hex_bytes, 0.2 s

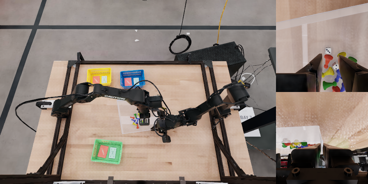R 79 1003 218, -77 63 -12, 13 -2 -99, 2. L 42 982 309, 19 98 -1, 0 -1 -100, 17. Camera 1036, -1 91 41, 100 1 0

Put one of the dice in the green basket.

800800800800800800FFF7F8807885800800800CDA
